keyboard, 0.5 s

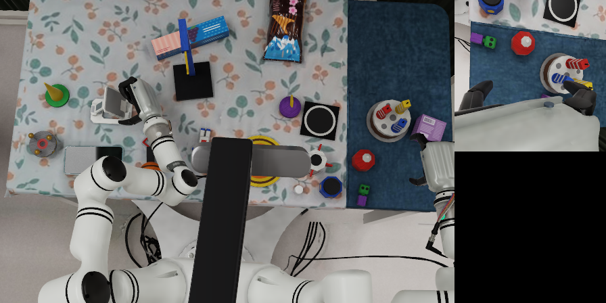R 431 1264 236, -28 93 25, -2 -26 96, 87, tips -2 50 131, -2 152 138, -12 91 82, -30 90 78, -49 95 76. L -272 1392 405, -70 71 4, 5 -1 100, 86, tips 15 46 134, 16 146 143, 22 87 83, 39 88 76, 57 95 71. Camera 1449, 0 98 20, 100 0 0

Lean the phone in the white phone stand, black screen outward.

R> z5 L> a2 r51 w5 i1 e1 l13 z6
